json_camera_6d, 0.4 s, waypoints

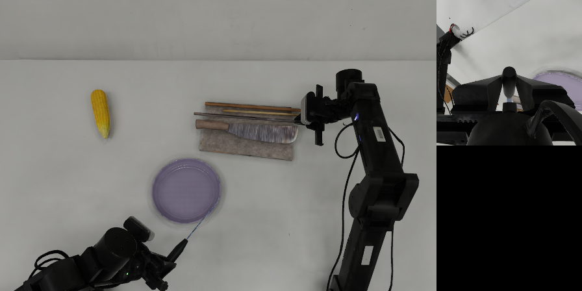R 236 -73 935, -55 15 82, -9 97 -24, 6. L -111 263 706, 64 20 74, -70 -25 67, 20. Camera 892, -1 -46 -89
{"right": {"position": [0.236, -0.073, 0.935], "rotation": [0.828, 0.206, 0.521, -0.093, 0.968, -0.235], "gripper": 0.006}, "left": {"position": [-0.111, 0.263, 0.706], "rotation": [-0.318, 0.948, 0.023, -0.698, -0.251, 0.670], "gripper": 0.020}}

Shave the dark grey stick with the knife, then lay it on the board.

{"right": {"position": [0.248, -0.089, 0.986], "rotation": [0.827, 0.192, 0.528, -0.080, 0.970, -0.228], "gripper": 0.000}, "left": {"position": [-0.111, 0.263, 0.706], "rotation": [-0.319, 0.948, 0.022, -0.699, -0.250, 0.670], "gripper": 0.000}}
